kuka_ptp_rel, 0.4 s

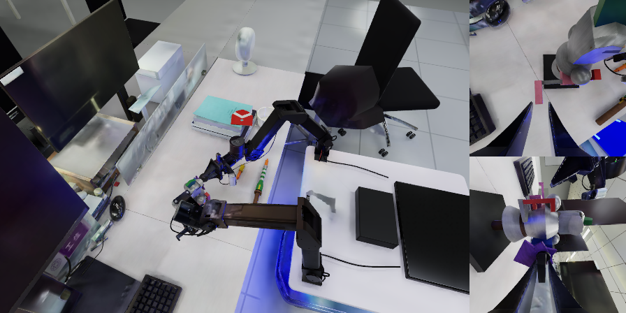R joints 33 130 73 60 -24 -88, 473 72 121, 55 83 0, 2 -2 100, 17. L joints 4 101 88 -49 19 31, 441 274 157, 43 -31 -85, -53 -84 3, 24. Camera 201 627 1023, 16 -60 -79, -97 -26 0

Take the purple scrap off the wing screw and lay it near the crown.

R: PTP_REL {A1 -0.10, A2 -0.11, A3 0.00, A4 -0.33, A5 -0.43, A6 1.04}
R: GRIP(61.7)
L: GRIP(25.0)
